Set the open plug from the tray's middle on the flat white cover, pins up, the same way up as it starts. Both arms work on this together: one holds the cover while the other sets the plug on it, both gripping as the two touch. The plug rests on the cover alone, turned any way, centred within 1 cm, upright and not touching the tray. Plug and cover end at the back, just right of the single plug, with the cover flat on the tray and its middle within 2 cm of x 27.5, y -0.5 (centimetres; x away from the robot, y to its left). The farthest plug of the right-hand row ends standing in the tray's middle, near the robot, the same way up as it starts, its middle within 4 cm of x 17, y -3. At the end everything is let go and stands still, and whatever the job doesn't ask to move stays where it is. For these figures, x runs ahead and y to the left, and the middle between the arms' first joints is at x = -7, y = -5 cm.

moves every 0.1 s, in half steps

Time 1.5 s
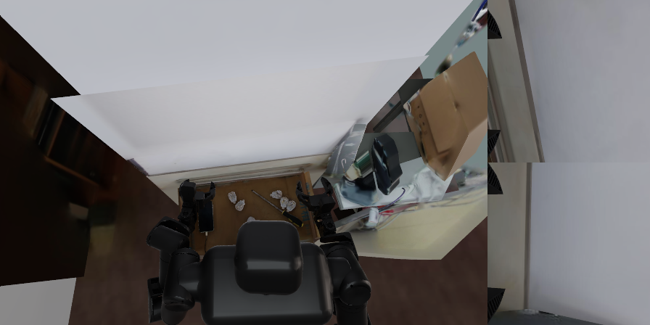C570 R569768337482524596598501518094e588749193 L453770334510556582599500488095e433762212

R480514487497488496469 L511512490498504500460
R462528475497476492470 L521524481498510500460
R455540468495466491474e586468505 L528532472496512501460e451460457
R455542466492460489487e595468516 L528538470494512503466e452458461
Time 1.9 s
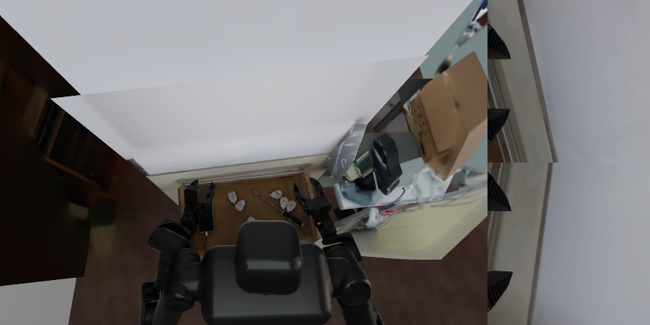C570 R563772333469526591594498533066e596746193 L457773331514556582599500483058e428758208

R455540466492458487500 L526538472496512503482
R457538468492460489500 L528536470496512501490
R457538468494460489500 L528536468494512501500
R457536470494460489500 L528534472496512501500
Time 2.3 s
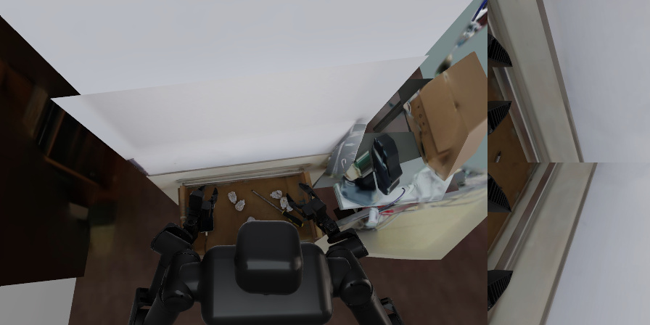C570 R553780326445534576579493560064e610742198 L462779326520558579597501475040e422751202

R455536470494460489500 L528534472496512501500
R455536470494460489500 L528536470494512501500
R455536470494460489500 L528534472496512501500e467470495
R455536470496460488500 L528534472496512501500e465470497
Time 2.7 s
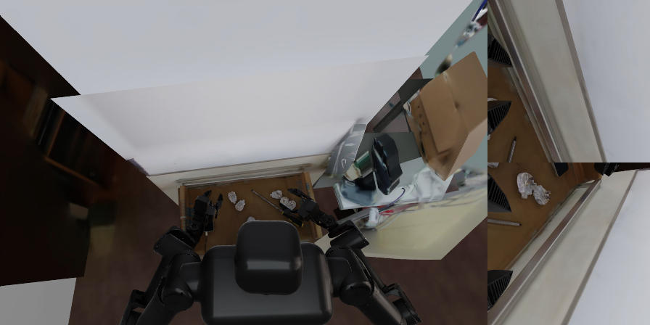C570 R542789319427544552554491584064e620741209 L468786321527560576594501466040e416746199

R455536470496460488500 L526536470496512501500
R455536470494460489500 L526534472496512501500
R455536470494460489500 L528534470496512501500
R455536470494458489500 L528532472496512501500
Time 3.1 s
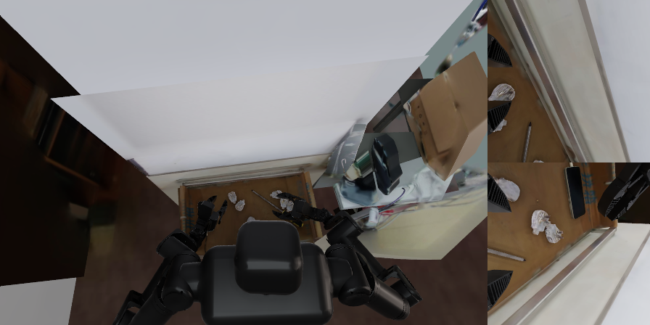C570 R533795313419550530530491595064e625743221 L473791316532561573591501459040e413742199

R455536470494458489500 L528534470496512501500
R455536472494460489500 L526532472496512503500
R455536470494460489500 L528534472496512501500
R455536472494460489500 L528532474496512501500
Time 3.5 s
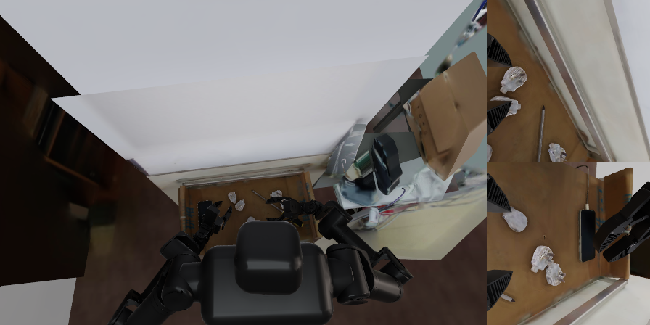C570 R523804304419559499495496600064e623748237 L479799310538563568587500451040e410740200

R453534473494460489500 L526532474496512501500
R453534473495460491500 L526528474498512500500
R463526479497468492500 L523528476498512502500
R472522486497476494500 L521526479496512501500
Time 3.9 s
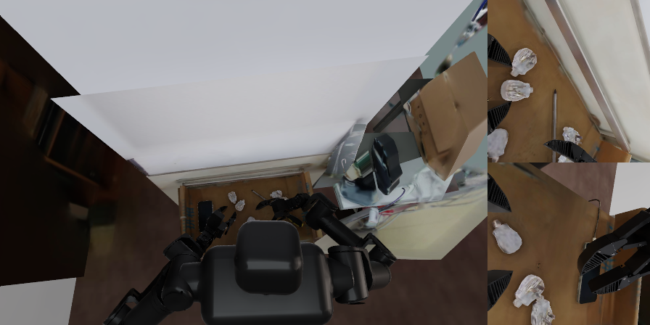C570 R514810299427564476470501595064e617754248 L484804305543564563583500444040e408740202

R485510492499486496500 L512514488498508500500
R494504501 L504504497
hold
hold
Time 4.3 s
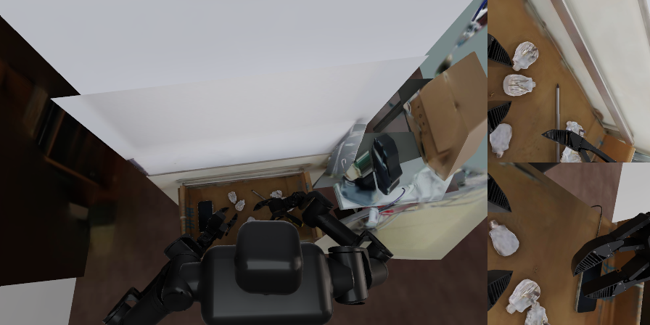C570 R513811298428565473466501594064e615755251 L485805304545565562581500442040e408741203

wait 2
R491512495500502500500 L513508516
R482526490500504500500 L527514534500498500500
R480532487498504500500 L535516543
R480534487498504500500 L535518545
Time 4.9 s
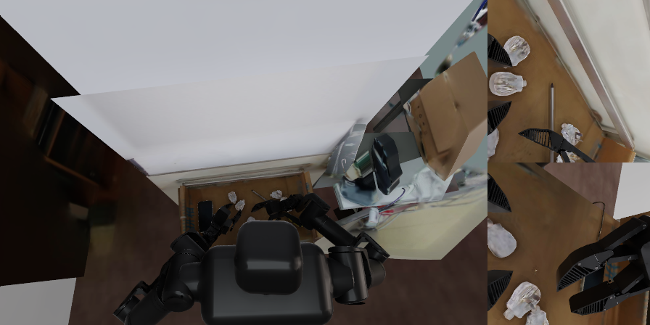C570 R510816297428565475468501595064e612757250 L490809310544565562582500442040e413748207

R484536490 L530530538500498500500
R486536490498504500500 L525538531
R489532496 L515536518
R491528495 L508528511
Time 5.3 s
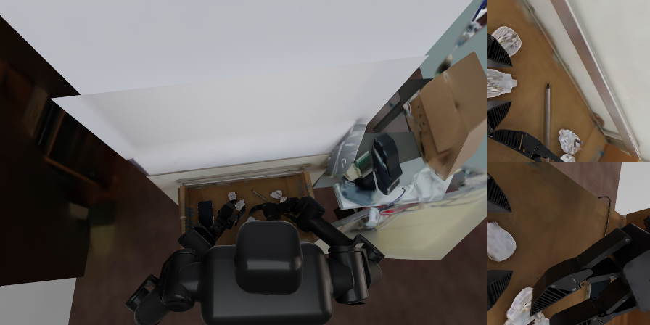C570 R507823296427564476470502596064e609759249 L494816316543565562582500443040e418754212

R495522497 L505518505
R496516499 L505514503
R496506501502500502469 L503506504502498500468
R498500502502500502469 L500502502500498500468
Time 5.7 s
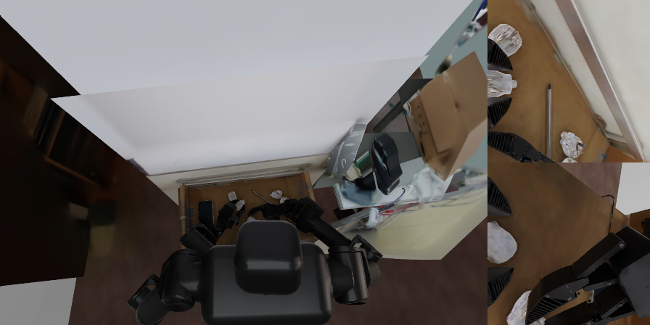C570 R506825296427564477470501595052e608759249 L494818317543565563582500443025e419755213

R500500502500500500477 L502500500500500500477
R502502500500500500488 L502500498500500500489
R502502500500500500488 L502500498500500498489
R502500500500500500488 L500500500500500498489
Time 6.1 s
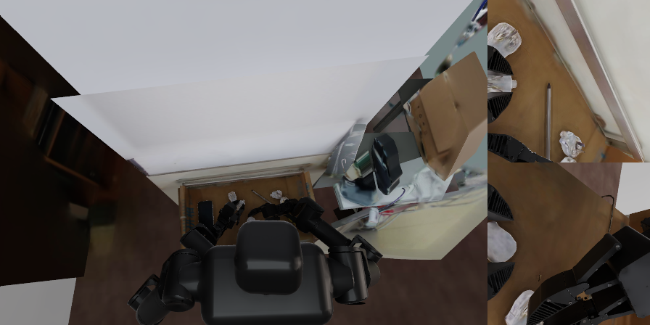C570 R506825296427564477470501595047e608759249 L495818316543565563582500443019e419755213

R502488500 L498482500
R502476500 L498464500
R498460500 L500438502
R498452498 L500426502
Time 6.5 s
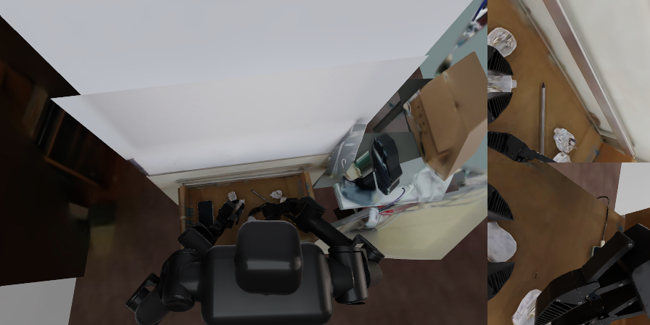C570 R507820296427565477471501596047e610758249 L494810316543565562582499443019e418754213

R498468498 L501448504
R498486498 L501480504
R500496498
hold
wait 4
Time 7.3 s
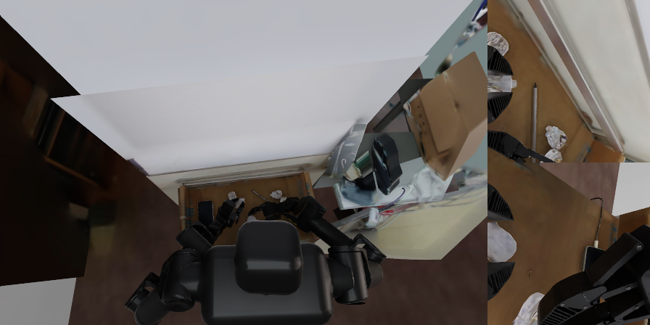C570 R507817296427564477470501595047e610758249 L494806316543565563582500443019e417753213

hold
R491500524500504500490 L491496505500512500490
R483502549500508500490 L481494511500526500490
R479500566500510500490 L469494523503534504490
R482500567500510500490 L469494521502538502490
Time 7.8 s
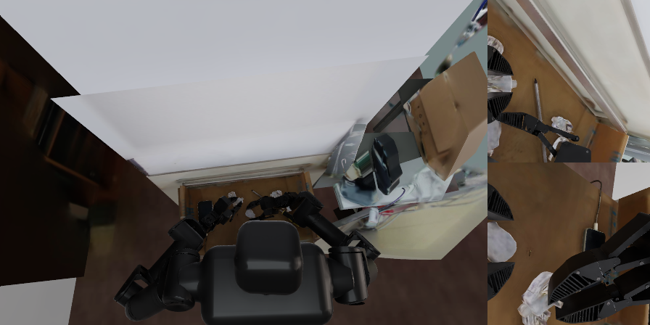C570 R504817303426564479474501597047e606760252 L493805317554565554572499430019e409750218

R480500568500510500490 L469494523502540502490
R480502568500512500490 L467498523501540504490
R480506568502510500490 L476500526503540504490
R479510566502510500490 L486504526502540502490
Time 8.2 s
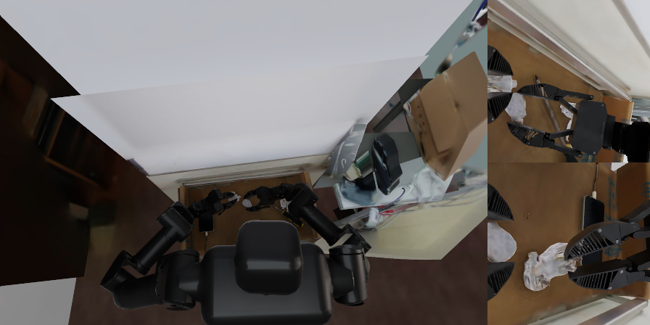C570 R500818318425564486482501598047e599762259 L488804321569564533543499410019e399743232

R483520551500510500490 L503512520500540500490
R487530534500510500490 L517516516500540502490
R492530517500506498490 L526514510500536502490
R495524507 L528512510502532500490
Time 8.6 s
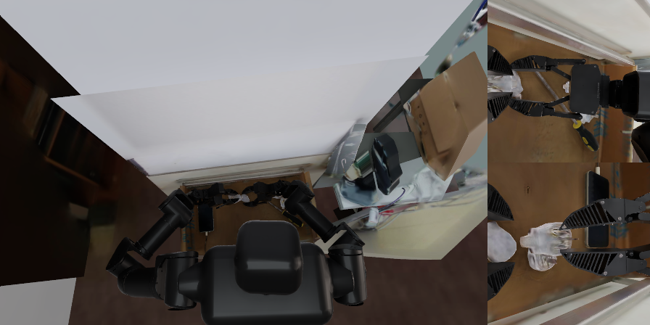C570 R498823324424564490488502599047e594763261 L491806322575565514519499402019e400744242

R496516503 L524512509502518500490
R496514501 L522512509
R496506503 L512506502
R498502502 L504502501
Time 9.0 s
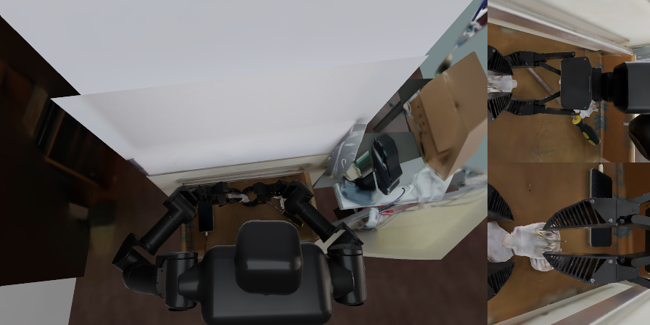C570 R497825324424564490488502599047e593763262 L495808323576565509511500401019e404747247

hold
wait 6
L508508501
L518516499
L522518499
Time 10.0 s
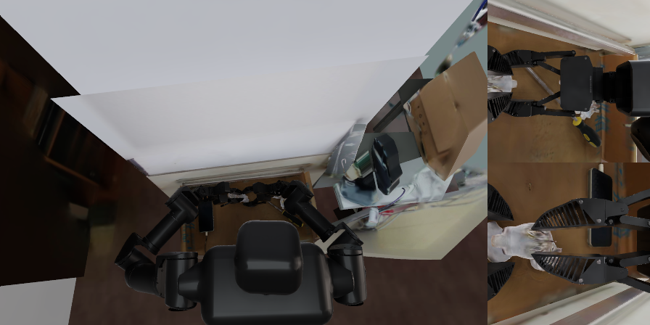C570 R497825324424564490488501599047e593763262 L497810324576565509511500401019e405749247

L518518501
L517520504
L517520504
L512518502
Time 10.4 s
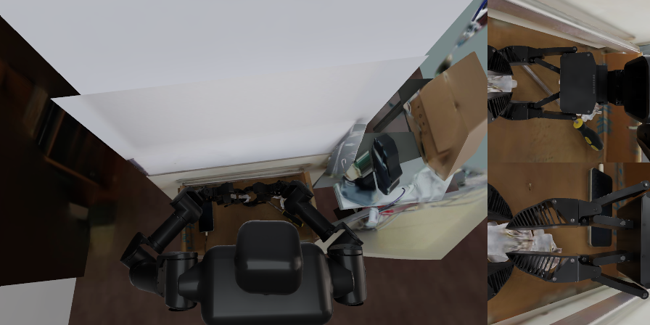C570 R497825324424564490488501599047e593763262 L500814324576565508511500401019e408751248

L508518501
L502514502
L500510500
L500506502
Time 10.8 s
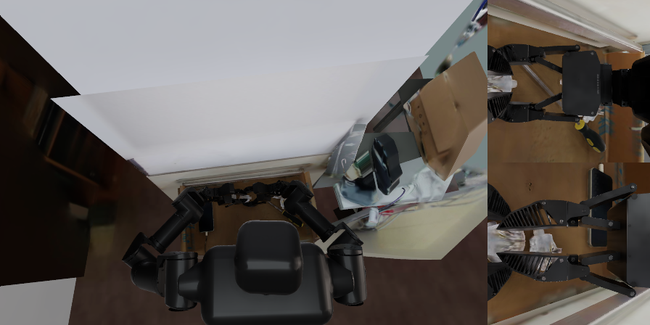C570 R497825324424564490488501599047e593763262 L501816324576564509511500401019e410752249

L500506500
L498506498
L498504498
L498504498
L498506498
L498504498
L498504498
R500500500500500500514 L498504498498500500517
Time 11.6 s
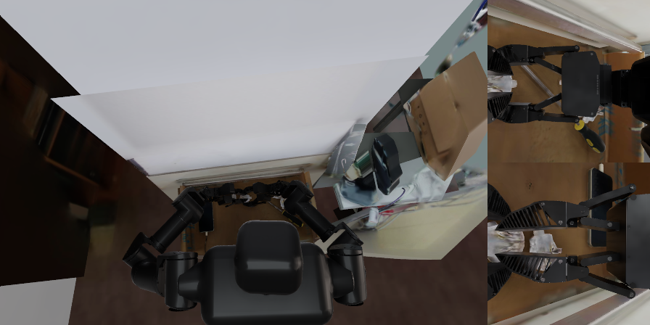C570 R497825324424565490488501599047e593763262 L501816324576564509511500401020e410752249

R500500500500500500511 L498504498498500500517
R500498500500500500508 L498502498500500500514
R498494500 L500496500500500500506
R508486501 L496484499
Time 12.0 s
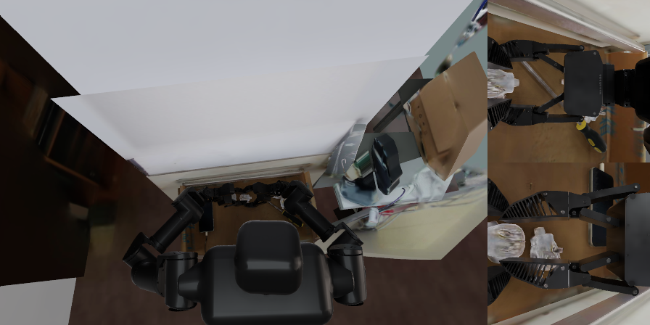C570 R497825324425565490488501599056e594763262 L501816324576565508511499401035e409752249

R520478501 L494472501
R539464504 L482460499
R547452505 L473452496
R570436510501502496484 L461456496
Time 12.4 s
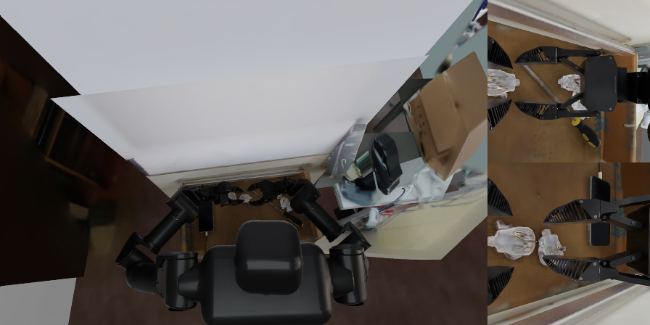C570 R504819325425565490488502599056e599761261 L497810324576565508511499401035e406749248

R586424509502502490484 L456460492
R605436515504500487487 L454464491
R614456515504500487495 L452466491
R624482516502502484500 L458472492
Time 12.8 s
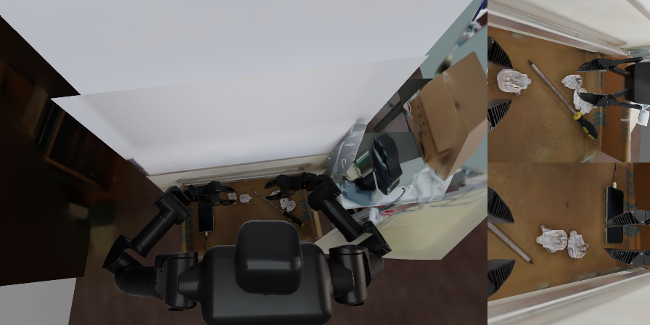C570 R529807328432573492489501599041e614753259 L487802322576565508511500401035e398741244

R622490516502500486500 L465476493
R601494513502500486500 L483486494
R585500512502502484500 L495494497
R557500506502502486500 L504498497
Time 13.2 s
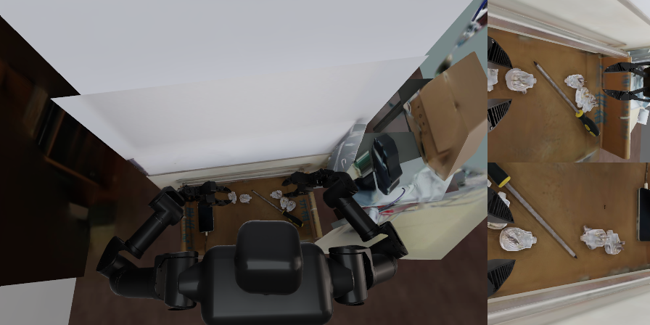C570 R548807331441580493490501600041e623746257 L484800321576565508511500401035e396738243

R541498504502500486500
R518498499499498492500
R504496499
hold
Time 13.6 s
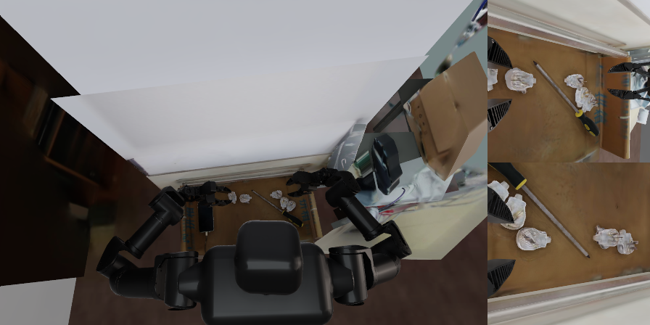C570 R552807332445583493490501599041e624745258 L484799321576565508511500401035e396738243

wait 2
R479506495500502500500
R458514492500504500500
R446518490500504502500
R448518492
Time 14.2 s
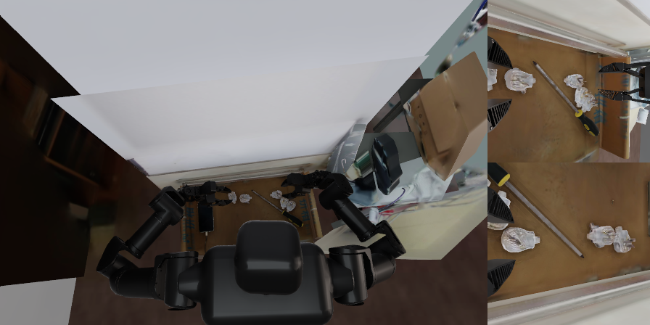C570 R546809331445583495493502600041e622747258 L484799321576565508511500401035e396738243

R458528492500504502500
R465536495
R481538495
R487530496
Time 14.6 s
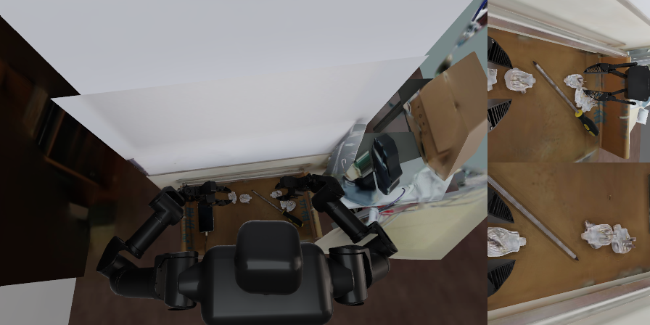C570 R539817329444583496495502600041e617751258 L484799321576565508511500401035e396738243

R494520501
R494514501
R496506503502500500468
R496500501502500500468
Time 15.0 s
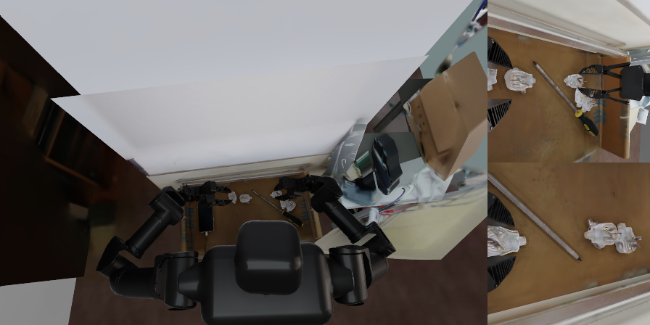C570 R539819330444583496495501600026e616752258 L484799321576565508511500401035e396738243

R498498500500500500476
R498500498500500500490
R498500498500500500490
R498500500500500500490
R496486501
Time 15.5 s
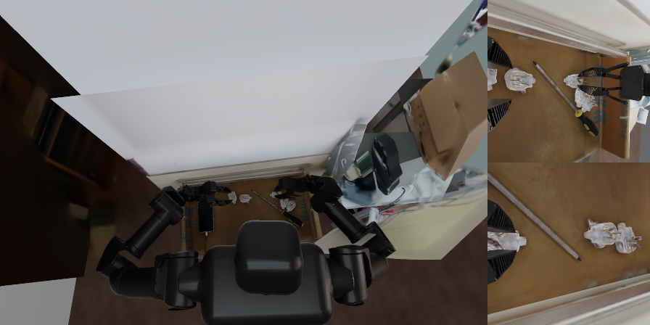C570 R539819329444583496495502600019e616752258 L484799321576565508511500401035e396738243

R498474500
R500458502
R502450502
R501466504
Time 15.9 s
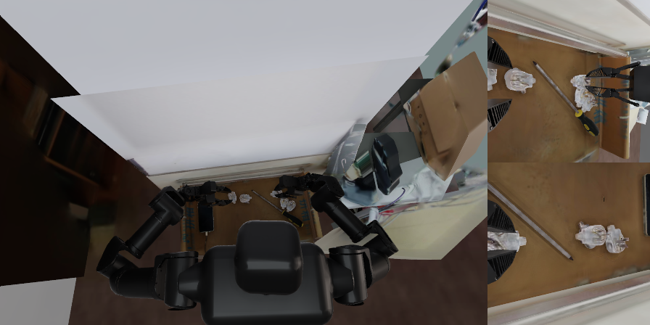C570 R538812329444583496495501600019e618751258 L484799321576565508511500401035e396738243

R501488504
hold
hold
R483500482
R462500465
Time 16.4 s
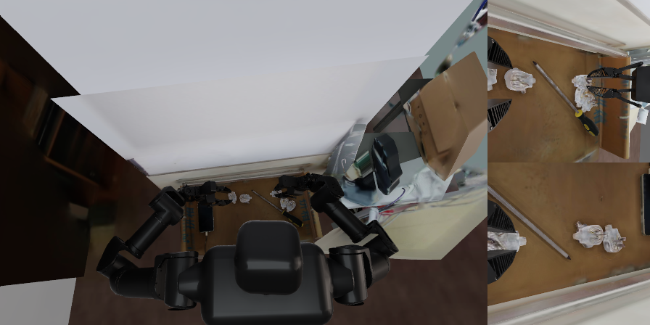C570 R537811328445583497496501600019e617752258 L484799321576565508511500401035e396738243

R432500439
R416500426
R404500415
R404502415
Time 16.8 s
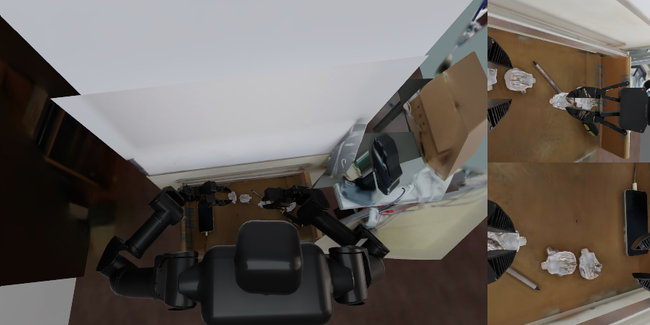C570 R521811314445583497496501600019e612756254 L484799321576565508511500401035e396738243

R411506418
R416510422
R441520446
R464528465
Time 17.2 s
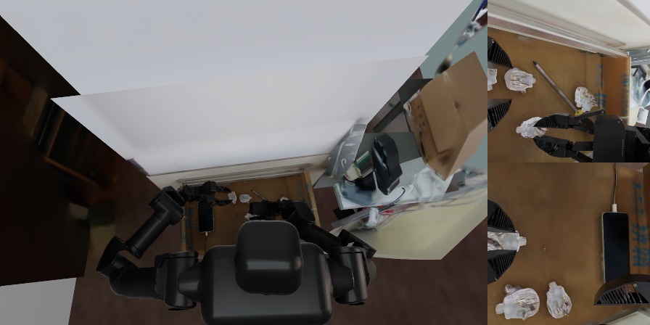C570 R507814301444583496495501600019e604761251 L484799321576565508511500401035e396738243

R488530488
R495526493
R500518498
R500514498
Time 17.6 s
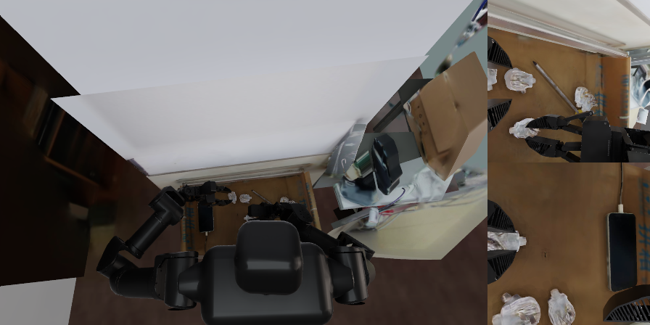C570 R506818300445583496495501600019e603762249 L484799321576565508511500401035e396738243

R498506500500500500521
R498502500500500500521
R498498498500500500517
R498498498500500500507
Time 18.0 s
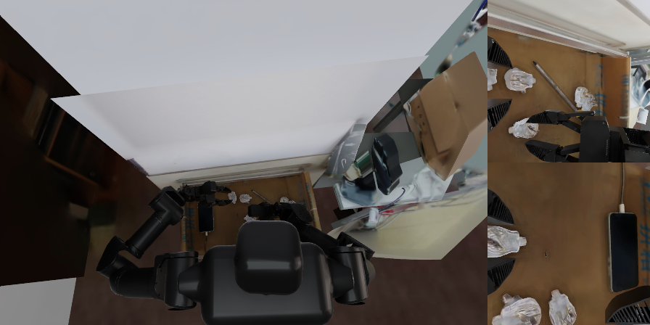C570 R506819300445583496495501600038e604762249 L484799321576565508511500401035e396738243

R504484499
R508472501
R519462505
R527458506
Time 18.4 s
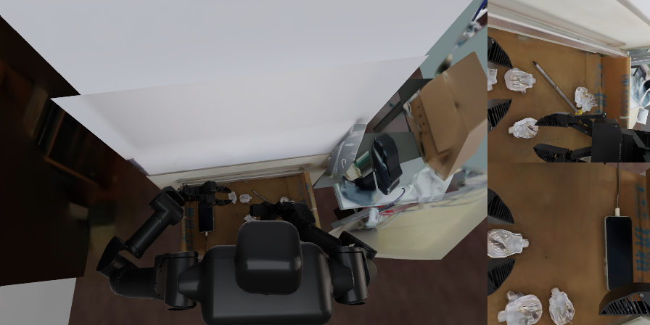C570 R508813300445583496495502600039e606760250 L484799321576565508511500401035e396738243

R533458507
R535462505
R539466502
R541468502
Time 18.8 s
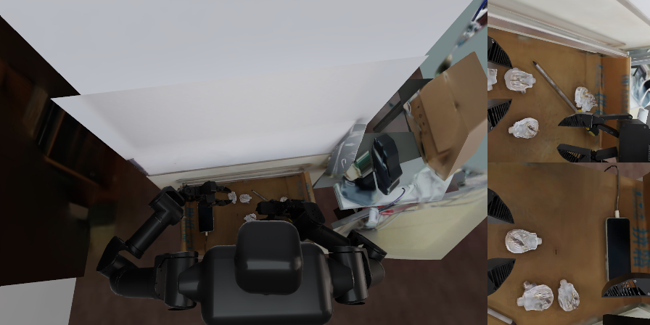C570 R516806301445583496495501600039e612757250 L484799321576565508511500401035e396738243

R524480500
R506494501
hold
hold
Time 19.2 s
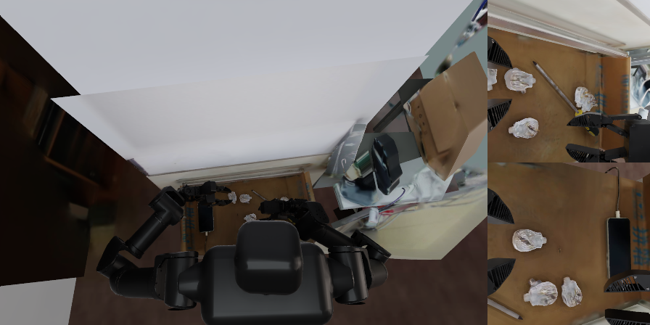C570 R518804301445583496495501600039e614756249 L484799321576565508511500401035e396738243

hold
hold
hold
hold
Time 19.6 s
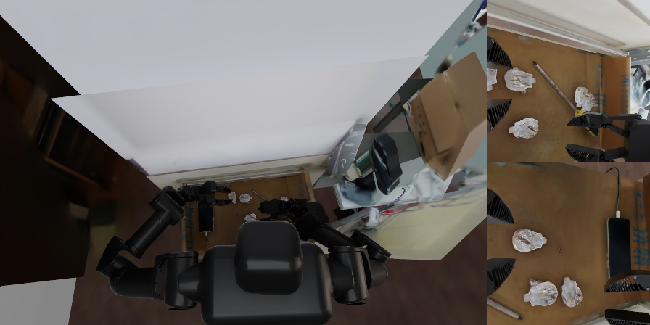C570 R518804301445583496495501600039e614756249 L484799321576565508511500401035e396738243

hold
hold
hold
hold
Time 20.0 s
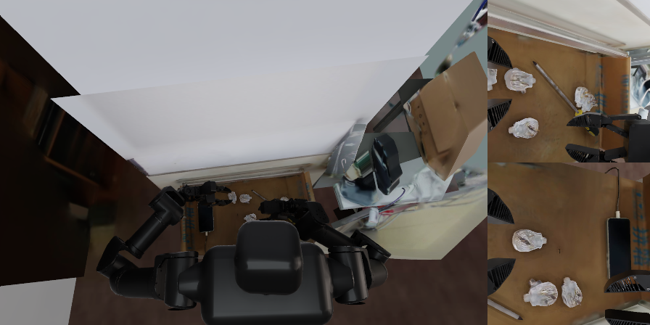C570 R518804301445583496495501600039e614756249 L484799321576565508511500401035e396738243

hold
hold
hold
hold
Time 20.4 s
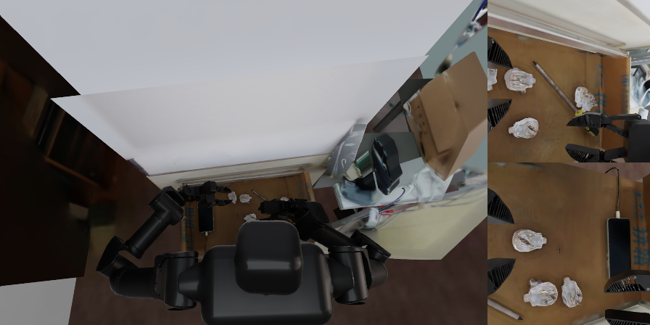C570 R518804301445583496495501600039e614756249 L484799321576565508511500401035e396738243

done
